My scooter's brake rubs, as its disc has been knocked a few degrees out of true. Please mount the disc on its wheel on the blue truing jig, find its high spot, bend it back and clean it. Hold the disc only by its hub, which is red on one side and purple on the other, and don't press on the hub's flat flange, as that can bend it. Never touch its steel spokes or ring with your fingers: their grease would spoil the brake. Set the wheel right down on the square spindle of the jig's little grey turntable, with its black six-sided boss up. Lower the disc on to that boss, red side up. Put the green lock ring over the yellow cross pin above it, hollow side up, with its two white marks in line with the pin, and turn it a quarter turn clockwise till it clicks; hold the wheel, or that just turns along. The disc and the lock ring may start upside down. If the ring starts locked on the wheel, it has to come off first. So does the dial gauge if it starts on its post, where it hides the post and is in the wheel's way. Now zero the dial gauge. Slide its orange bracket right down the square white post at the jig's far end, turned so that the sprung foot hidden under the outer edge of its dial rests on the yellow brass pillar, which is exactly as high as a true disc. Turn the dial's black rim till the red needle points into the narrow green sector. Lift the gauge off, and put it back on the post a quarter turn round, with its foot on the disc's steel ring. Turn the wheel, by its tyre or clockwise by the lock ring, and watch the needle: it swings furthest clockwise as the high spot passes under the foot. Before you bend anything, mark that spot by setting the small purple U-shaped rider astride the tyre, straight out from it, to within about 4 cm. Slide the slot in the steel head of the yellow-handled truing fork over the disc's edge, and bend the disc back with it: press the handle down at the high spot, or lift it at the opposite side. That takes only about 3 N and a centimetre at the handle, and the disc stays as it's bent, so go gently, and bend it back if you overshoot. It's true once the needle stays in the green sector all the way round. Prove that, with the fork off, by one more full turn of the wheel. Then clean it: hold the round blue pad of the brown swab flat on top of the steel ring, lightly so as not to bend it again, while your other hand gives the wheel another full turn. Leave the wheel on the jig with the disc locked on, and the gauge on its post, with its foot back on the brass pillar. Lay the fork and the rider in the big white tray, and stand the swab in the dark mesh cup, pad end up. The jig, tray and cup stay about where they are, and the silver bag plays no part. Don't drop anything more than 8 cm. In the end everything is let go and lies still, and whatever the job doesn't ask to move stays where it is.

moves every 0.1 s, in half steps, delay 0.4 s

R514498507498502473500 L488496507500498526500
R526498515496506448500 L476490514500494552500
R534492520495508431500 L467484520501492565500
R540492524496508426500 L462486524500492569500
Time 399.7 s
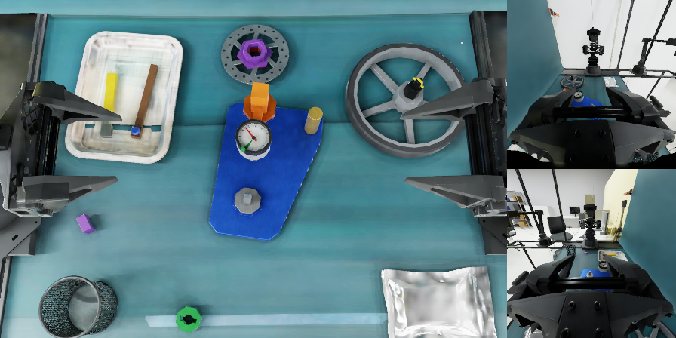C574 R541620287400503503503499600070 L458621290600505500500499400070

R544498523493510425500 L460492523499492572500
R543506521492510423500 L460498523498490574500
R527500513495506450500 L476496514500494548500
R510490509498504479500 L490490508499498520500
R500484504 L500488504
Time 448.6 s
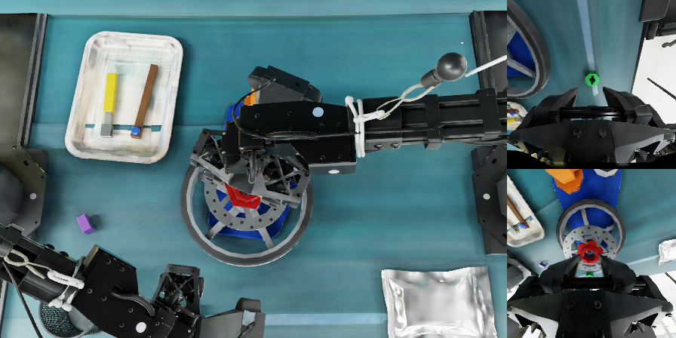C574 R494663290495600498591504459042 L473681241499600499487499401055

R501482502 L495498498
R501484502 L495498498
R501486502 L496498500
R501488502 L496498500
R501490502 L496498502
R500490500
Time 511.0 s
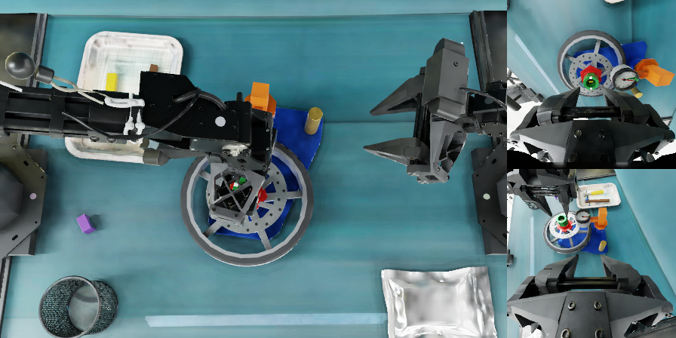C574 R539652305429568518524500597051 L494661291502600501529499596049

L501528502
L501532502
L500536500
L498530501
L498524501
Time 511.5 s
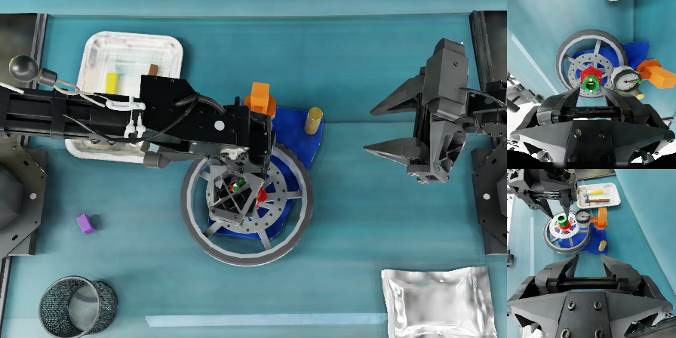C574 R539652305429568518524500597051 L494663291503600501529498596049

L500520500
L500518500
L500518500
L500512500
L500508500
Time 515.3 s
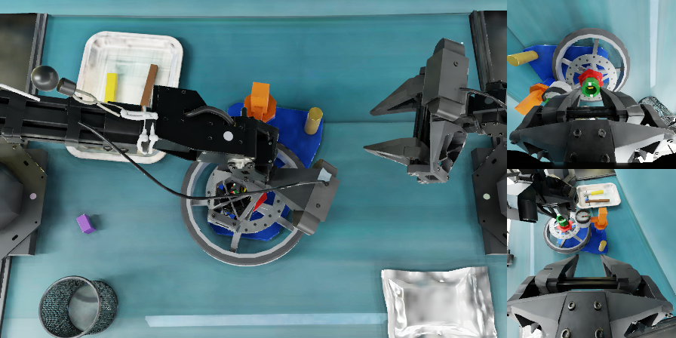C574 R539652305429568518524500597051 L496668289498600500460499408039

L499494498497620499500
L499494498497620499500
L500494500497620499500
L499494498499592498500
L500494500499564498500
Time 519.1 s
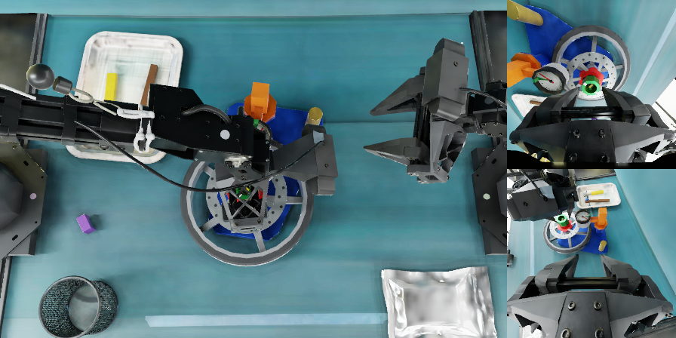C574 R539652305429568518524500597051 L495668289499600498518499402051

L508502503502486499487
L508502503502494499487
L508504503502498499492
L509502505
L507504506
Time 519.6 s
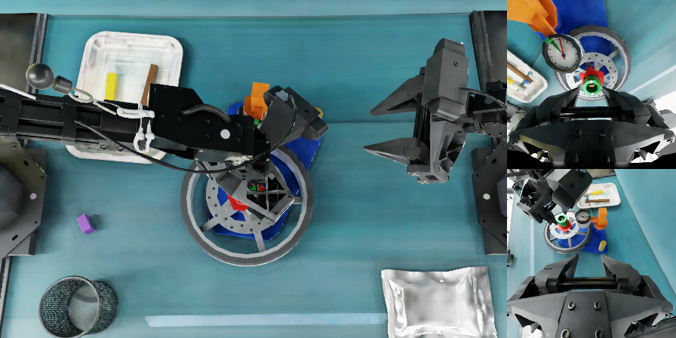C574 R539652305429568518524500597051 L495668290500600498573499431051

L507502506
L507504506502520499500
L506506504500542500500
L503506503500576500500
L502506504501598502500
L501506502501610502500
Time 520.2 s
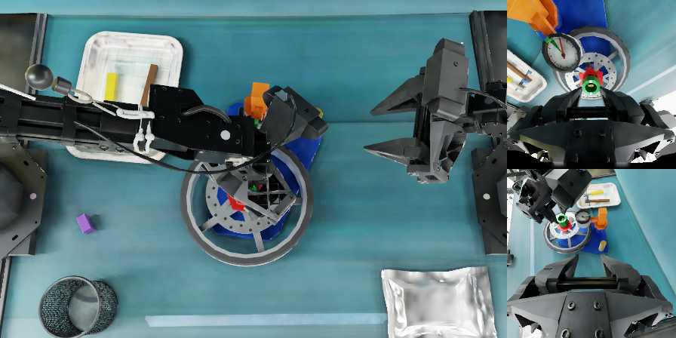C574 R539652305429568518524500597051 L496667289500600498574499433039

L501506502500612500500
L502506499500612500500
L502504499500610500500
L502504499500610500500
L499504498500612500500
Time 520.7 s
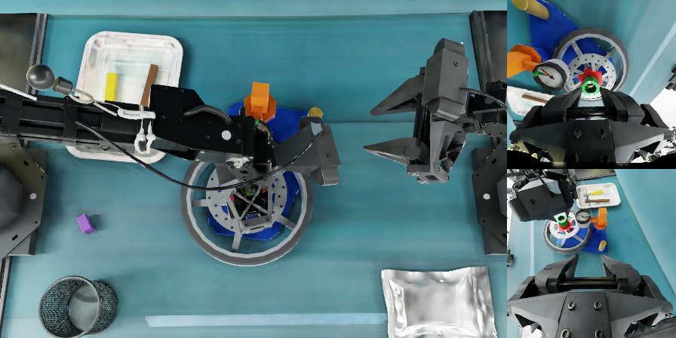C574 R539652305429568518524500597051 L496667289500600499521499402039

L499504498498612501500
L498506496499612503500
L498504496500612500500
L497504499498610501500
L497506497498610501500
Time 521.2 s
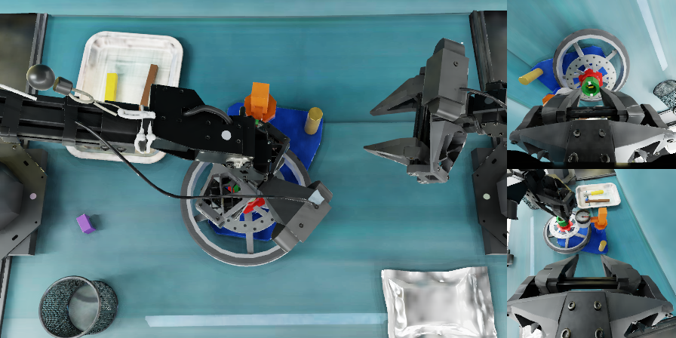C574 R539652305429568518524500597051 L495667288499600500428499431039

L497504497498610501500
L497502499498612501500
L497502499498612501500
L497504497498586501500
L497502497498562501500
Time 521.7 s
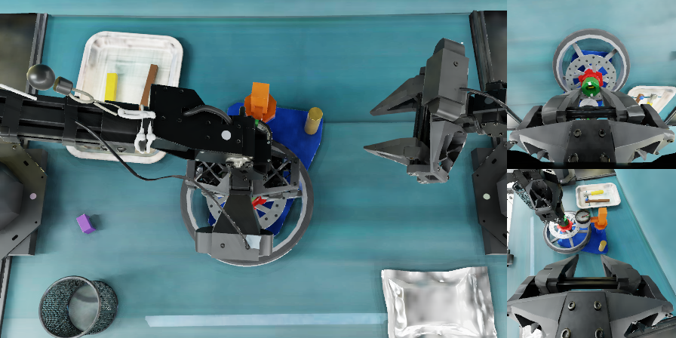C574 R539652305429568518524500597051 L494668289499600501401499516039

L497504497498532501500
L495502498498512501500
L495502498498502501513
L495502498498502501513
L494502496499502503508
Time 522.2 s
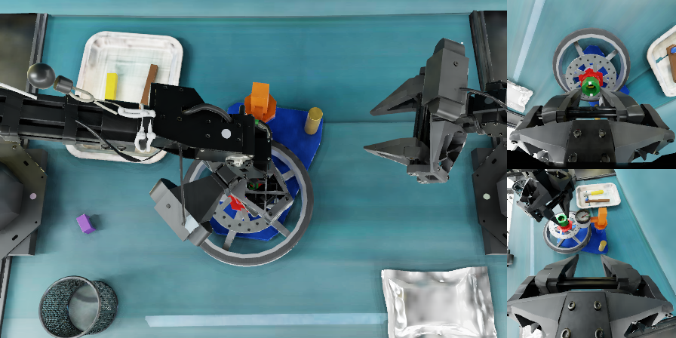C574 R539652305429568518524500597051 L494668290500600502435499576039

L494504496
L495504498
L495502498
L497502497
hold
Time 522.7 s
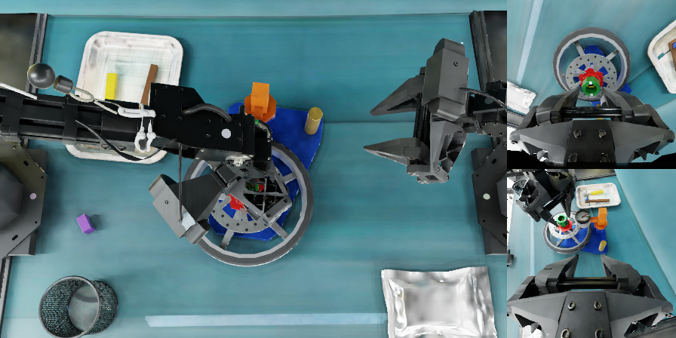C574 R539652305429568518524500597051 L494668290500600502437499578051

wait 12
L505464502501500497500
L512426502500500494500
L473436498500478496500
L430464492499456498500
L395496487500440500500
L384516485500432500500
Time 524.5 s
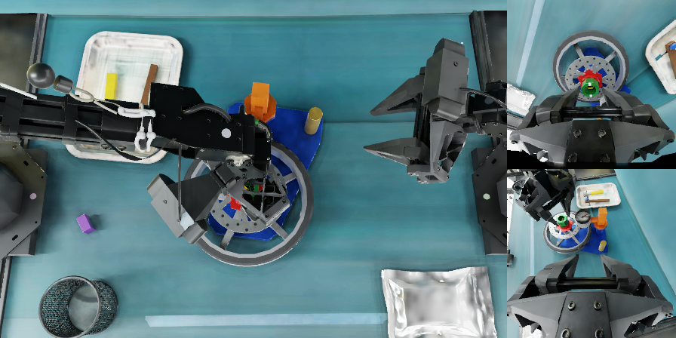C574 R539652305429568518524500597051 L493666289499600501438498578051

L380524482501430497500
L378528483501428497500
L378528483499430498492
L379532485500430500492
L379534485500432500495
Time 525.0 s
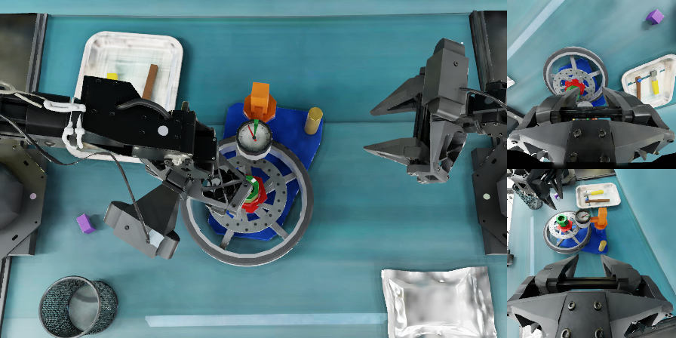C574 R539652305429568518524500597051 L475663287498600501411498546051

L378534483500434500500
L378536483500436500500
L378536483500438500500
L395538487500450500500
L414538490501460502500
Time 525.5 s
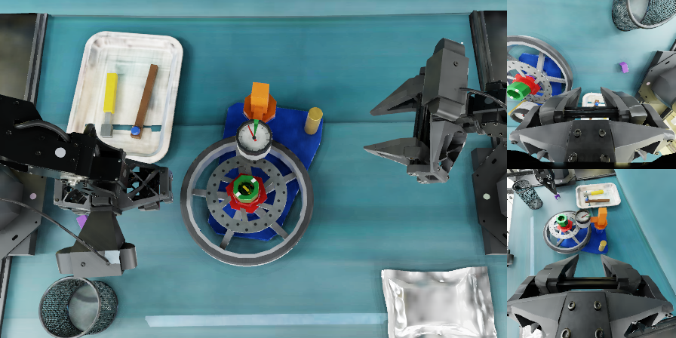C574 R539652305429568518524500597051 L449669283498600501401499490044

L450540495501478502500
L480542498499492503500
L494530500
L498518501
L498512501
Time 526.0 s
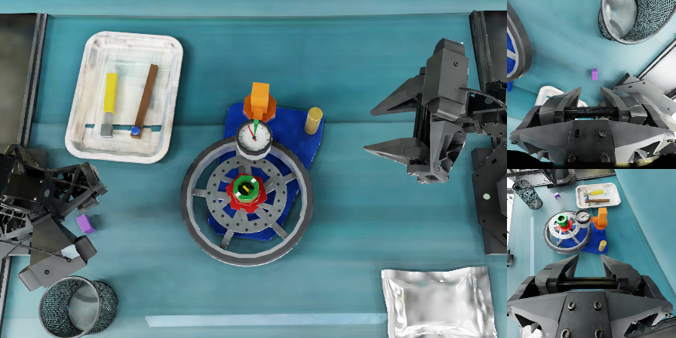C574 R539652305429568518524500597051 L426675280500600500413500450044

L497510503
L497510503
L499510503
L499508503
L498504501
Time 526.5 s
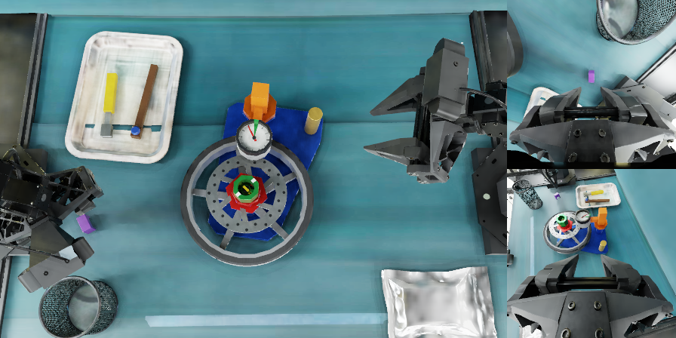C574 R539652305429568518524500597051 L425678279501600499414500449044

hold
hold
hold
L503514497503504501500
L506526493503506501500
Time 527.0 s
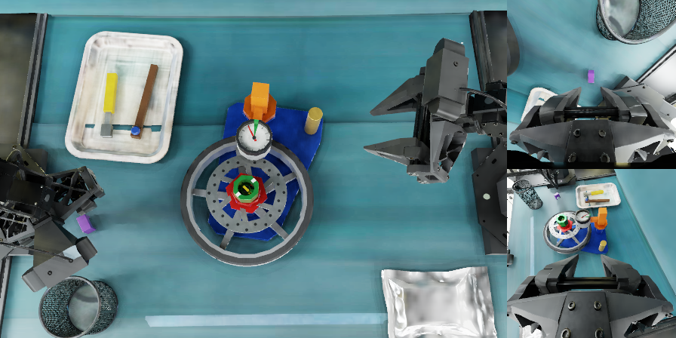C574 R539652305429568518524500597051 L425680280499600499415499448044

L503524492503506501500
L500522494
L498522496
L499522498
L499514498
L499512498
L498512496
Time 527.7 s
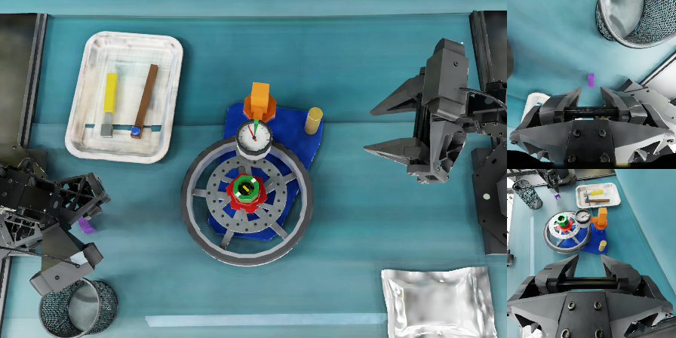C574 R539652305429568518524500597051 L425684279498600500413498450044

L499516498
L499516498
L499512498
L499506498
hold
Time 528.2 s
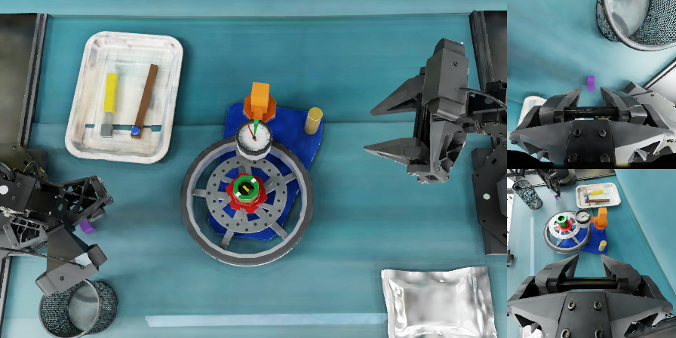C574 R539652305429568518524500597051 L425688279498600500414499450044

hold
hold
hold
hold
hold
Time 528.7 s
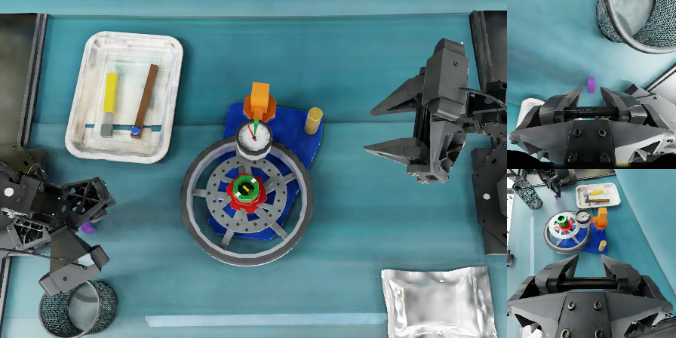C574 R539652305429568518524500597051 L426689279498600501413499450044

hold
hold
L500500500500500500460
L502500499499500498460
L500500500499500498470
L500500500500500500485
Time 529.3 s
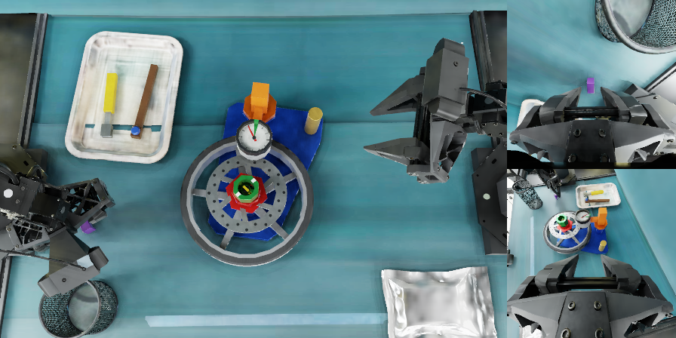C574 R539652305429568518524500597051 L425690279498600501413499450044

L500500500500500500485
L500500500500500500485
L507466497499500498490
L518434497498500494490
L529420492498504494490
L534422493498508496490
L555446486499518498490
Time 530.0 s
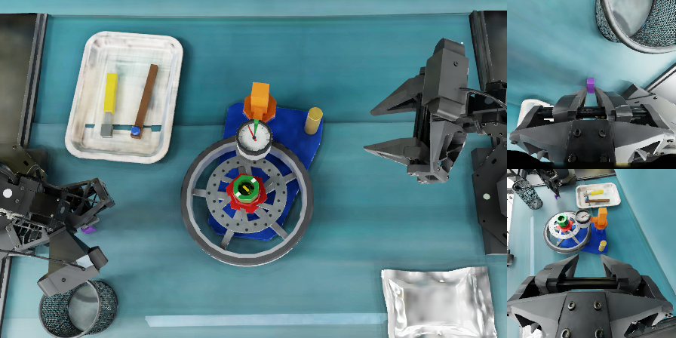C574 R539652305429568518524500597051 L425689279498600501413499450015

L575466482499526498490
L582480479499528498490
L585484480501528497490
L589484479501530497490
L587484479498530496490
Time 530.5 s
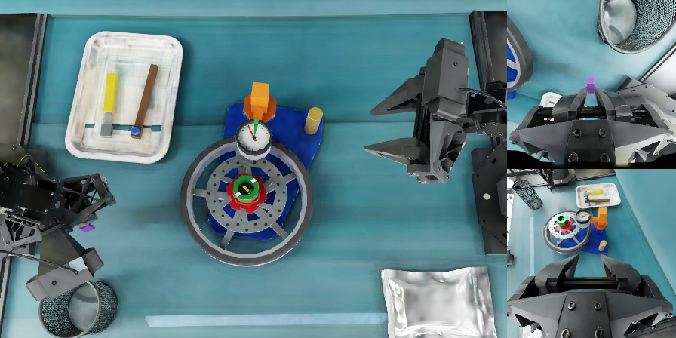C574 R539652305429568518524500597051 L431676277499600501410499457015

L587484479498530496490
L589482479498530496490
L587482479499528498490
L587480479501528497490
L589480479500528496490
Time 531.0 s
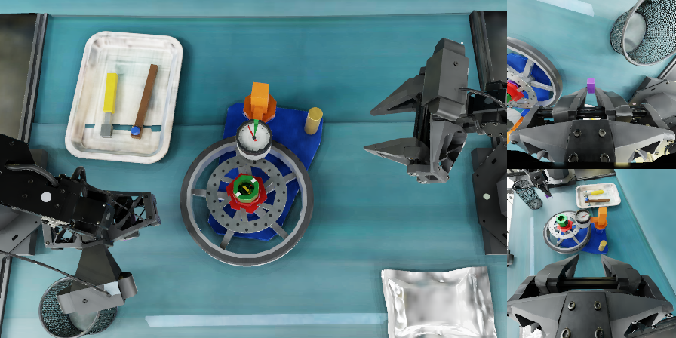C574 R539652305429568518524500597051 L448674273499600501402500480015

L589480479500528496490
L589478479498530496490
L587478479498530496490
L581476482498526494490
L559478486498518496490
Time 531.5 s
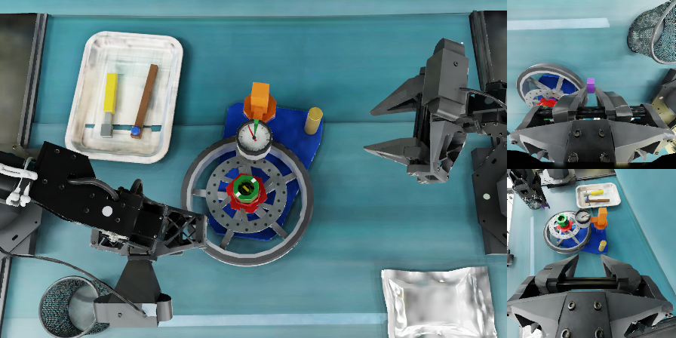C574 R539652305429568518524500597051 L465673269500600502400500502015

L549484488498514496490
L546488490498514496490
L544490491498514494490
L539488490498510494490
L528486495498506494490
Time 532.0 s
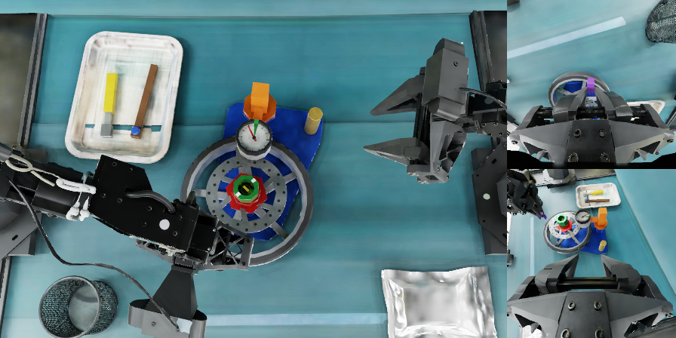C574 R539652305429568518524500597051 L479671266500600502403499522015

L518490497
L512494497
L510498498
L508500499
L504502500
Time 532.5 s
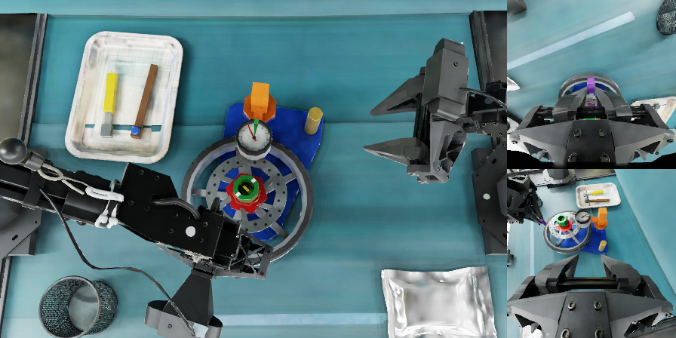C574 R539652305429568518524500597051 L485673265500600502405499530015

L503502501
L503496501
L504490500
L504490500
L504490500
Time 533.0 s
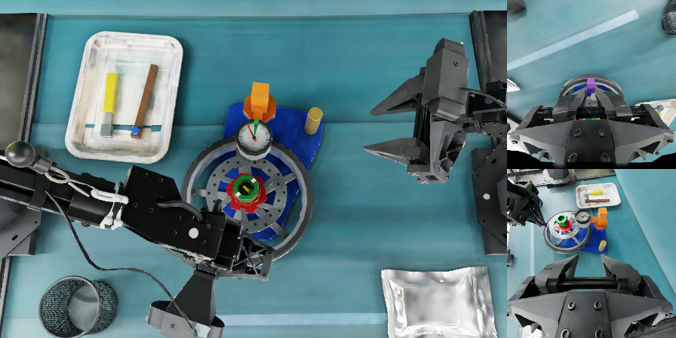C574 R539652305429568518524500597051 L486675264501600502405500530015

L504488500
L504488500
L504490500
L503490503
L503490503
L503492501
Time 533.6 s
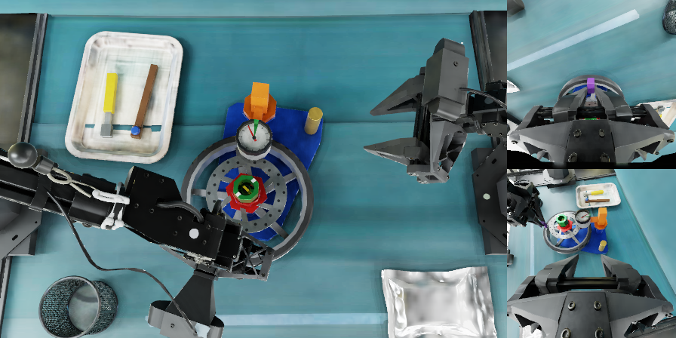C574 R539652305429568518524500597051 L486676264501600502405500530015

L503492501
L502494499
L503494501
hold
hold
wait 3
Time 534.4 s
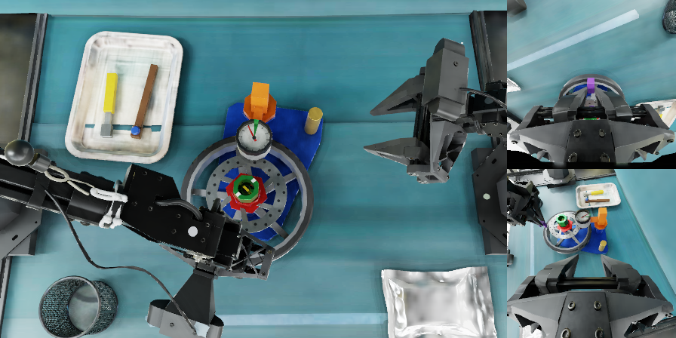C574 R539652305429568518524500597051 L486675265502600501405501530015

hold
L499502498
L501502502500502500490
L500508500
L498512501500502504490
L496518502
L496524502500500506490
L494530502503500507490
L494534500502500510490
L494530500503500507490
L496522500
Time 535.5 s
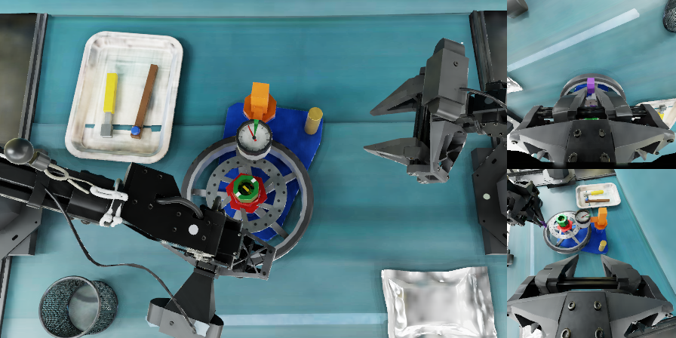C574 R539652305429568518524500597051 L486675265502600501405502532015

L496518502
L494520500
L494518500
L496518500
L496516500
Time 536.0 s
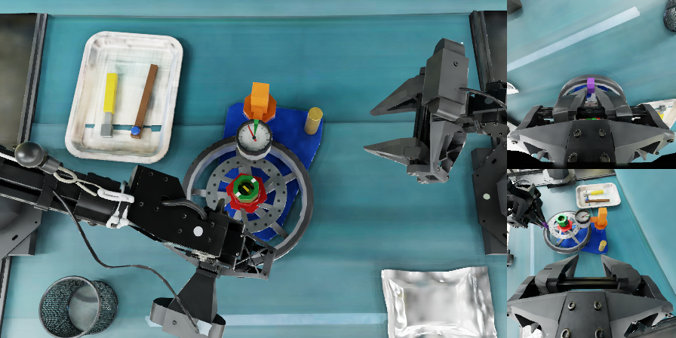C574 R539652305429568518524500597051 L486677265500600502405500532015

L496510500
L497504499
L497504499
L497502499
hold
L497502499
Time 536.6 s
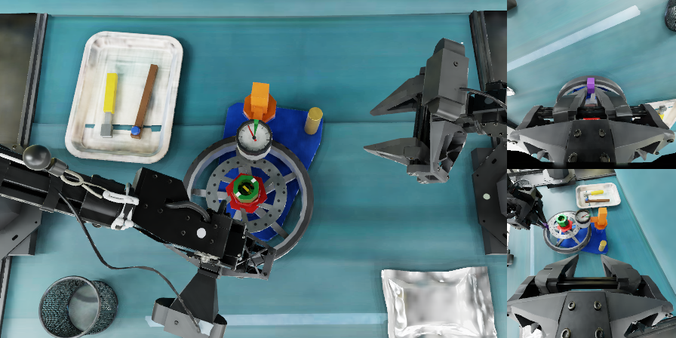C574 R539652305429568518524500597051 L486679265499600502405498532015

hold
hold
hold
L498502501498500501520
L500502500498500501520
L499500498500500500516
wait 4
L507462495499500498500
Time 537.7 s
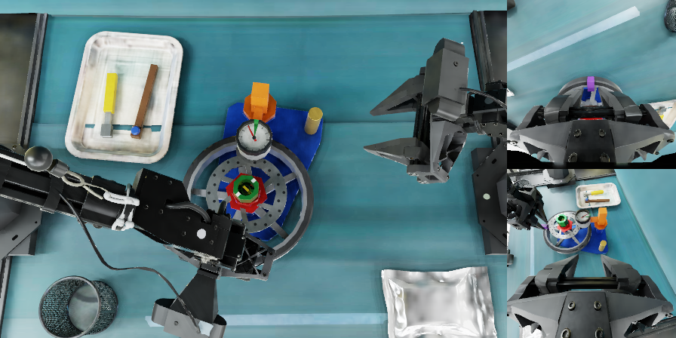C574 R539652305429568518524500597051 L486679265498600502405498532034

L513424490498500496500
L496418510497502499500
L474424530496502502500
L468442537
L464454554496500502500
L460460562495500504500
L457460570495500504500
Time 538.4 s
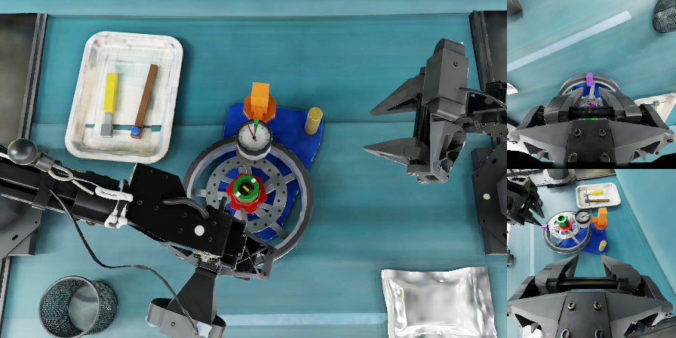C574 R539652305429568518524500597051 L484672265496600502406495533034

L469470550
L468476548496500502500
L462480555494500502500
L455480568493498503500
L468482554494496502500
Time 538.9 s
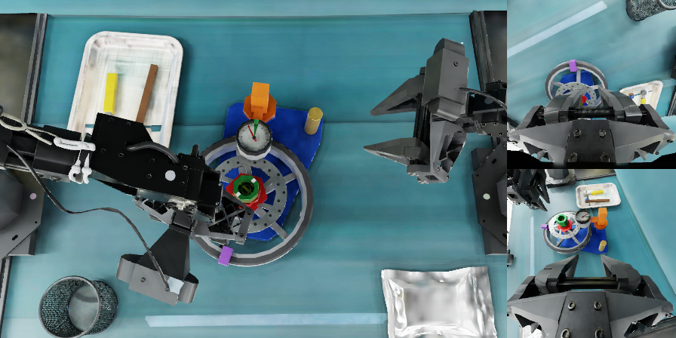C574 R539652305429568518524500597051 L477664277492600500406493534034

L467492550494494502500
L462500555493496503500
L454502567493494503500
L467500550494494502500
L466504549494494500500
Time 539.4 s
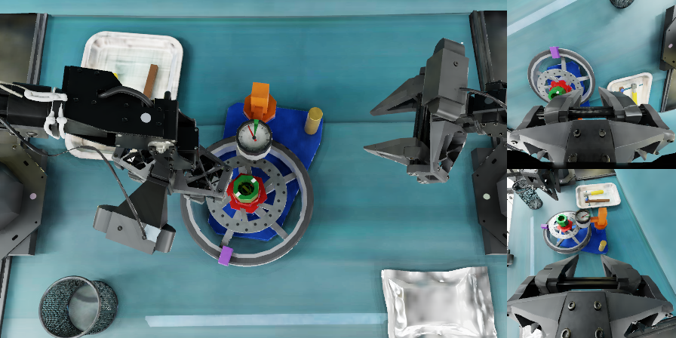C574 R539652305429568518524500597051 L469661289489599496406491533034

L463510552492494501500
L456514566492490501500
L467508550494492502500
L468508548494492500500
L462512550494492500500
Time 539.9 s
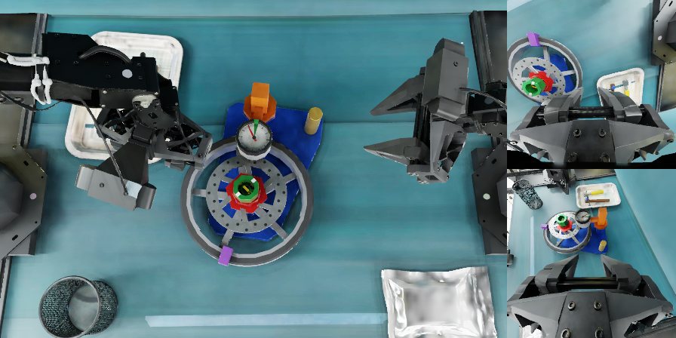C574 R539652305429568518524500597051 L461663300487599491406490532034

L455514564491486499500
L469508550494488500500
L468508548493490499500
L463514552493490499500
L453518565491486499500
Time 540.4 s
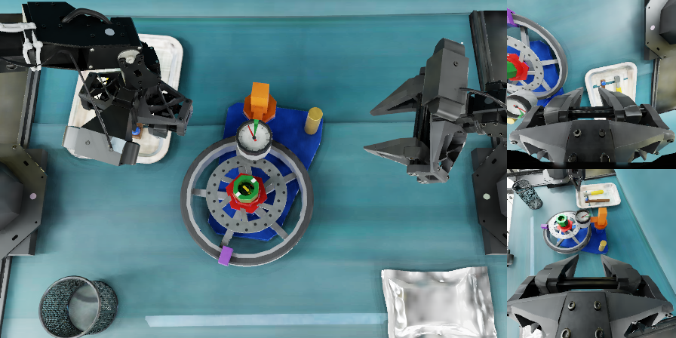C574 R539652305429568518524500597051 L453666313486598486404490526034

L465514547494488500500
L470514549493488499500
L471514555492490497500
L464514571492486497500
L474510558495488498500
